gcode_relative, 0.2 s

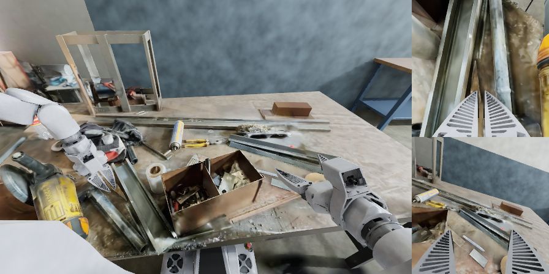R 114 -256 240, 92 1 -38, 14 -94 31, 119. L 173 410 34, -7 -18 -98, -75 66 -7, 11. Base. Camera -222 24 620, 78 0 -63, 0 -100 1

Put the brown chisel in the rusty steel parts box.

T2 G91 G1 X3.6 Y-2.3 Z1.7 A1.4 B-1.3 C-1.3 S21.7
